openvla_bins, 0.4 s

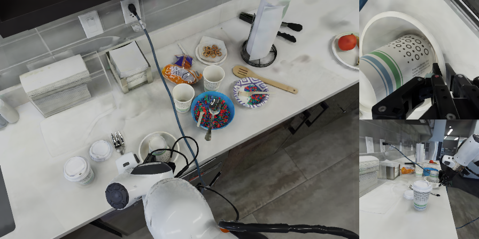R -99 178 1044, 18 -5 98, -29 95 10, 12. Camera 1052, 0 -45 -89

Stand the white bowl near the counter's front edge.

128 128 128 128 128 128 35
